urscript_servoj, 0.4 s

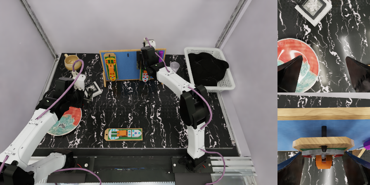R joints 27 119 99 -14 18 13, 533 -82 178, 85 8 -51, 9 -100 -1, 68. L joints -12 63 50 -34 -2 3, 287 251 166, 68 -11 -72, -22 -97 -6, 84. Camera -124 -21 889, 54 -2 -84, 0 -100 2
servoj([0.4753, 2.0719, 1.7307, -0.2415, 0.3218, 0.2213]) # right
rq_move(49) # right
servoj([-0.2074, 1.0945, 0.8792, -0.5988, -0.0309, 0.0505]) # left
rq_move(1) # left

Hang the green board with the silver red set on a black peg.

servoj([0.4707, 2.0845, 1.7477, -0.2489, 0.3176, 0.2154]) # right
rq_move(86) # right
rq_move(0) # left
